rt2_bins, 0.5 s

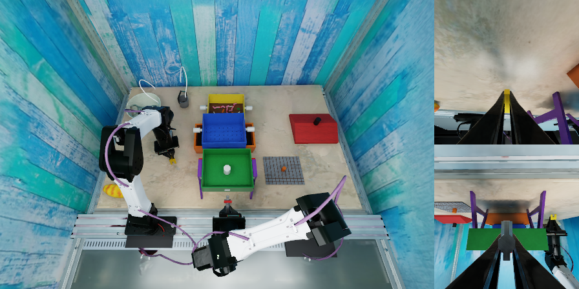R 41 2 127, 76 1 -64, 0 100 1, 15. L 289 251 44, -25 -9 -96, 28 -96 2, 7. Camera -108 22 852, 49 3 -87, 1 -100 -2

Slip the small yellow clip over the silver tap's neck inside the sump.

0 128 128 128 128 128 128 255 107 101 204 135 73 134 255
